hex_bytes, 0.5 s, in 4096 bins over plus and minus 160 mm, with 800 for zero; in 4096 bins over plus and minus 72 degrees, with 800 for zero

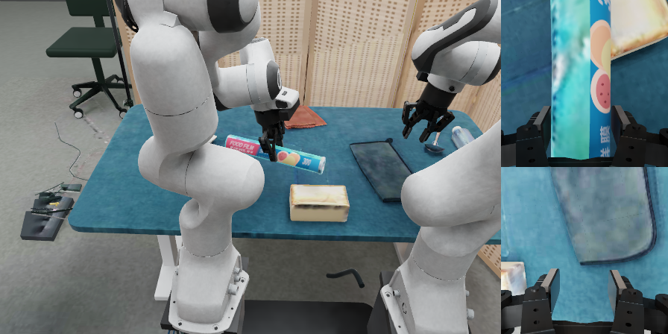R 459 604 910, -20 98 2, 97 20 -11, 40. L 75 674 926, 21 98 -6, -40 3 -91, 46. Camera 821, 0 62 78, 100 0 0

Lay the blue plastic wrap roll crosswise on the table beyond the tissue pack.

80080080080080080087DAEC590B1786280666CECB
